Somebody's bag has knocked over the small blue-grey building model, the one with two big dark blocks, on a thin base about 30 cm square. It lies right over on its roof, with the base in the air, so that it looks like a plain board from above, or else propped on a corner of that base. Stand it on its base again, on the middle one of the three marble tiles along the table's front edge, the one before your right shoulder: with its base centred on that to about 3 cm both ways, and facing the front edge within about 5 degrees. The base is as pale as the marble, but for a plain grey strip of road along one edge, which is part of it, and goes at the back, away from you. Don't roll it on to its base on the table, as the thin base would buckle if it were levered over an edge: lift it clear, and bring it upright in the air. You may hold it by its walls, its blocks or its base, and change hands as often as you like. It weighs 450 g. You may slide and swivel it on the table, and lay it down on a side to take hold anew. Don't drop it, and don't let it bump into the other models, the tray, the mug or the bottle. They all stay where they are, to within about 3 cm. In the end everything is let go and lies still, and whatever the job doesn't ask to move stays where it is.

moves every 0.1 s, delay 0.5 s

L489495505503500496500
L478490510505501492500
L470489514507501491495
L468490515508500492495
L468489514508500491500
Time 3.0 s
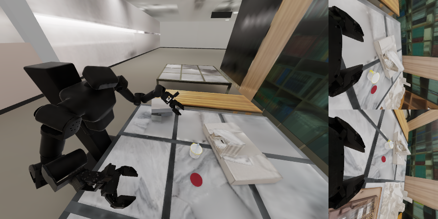C536 R472655294581558509510502401082e353642314 L553655444573557463456499410083e431637479

L467489515508500491495
L466491516508500492500
L468491515509500492500
L468492515509500492500
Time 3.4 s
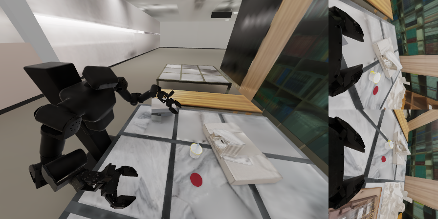C536 R472655294581558509510502401082e353642314 L545651448579551467456510411081e419639483

L467492515509500492500
L466493516509500493500
L466493516509500493500
L466493516509500493500
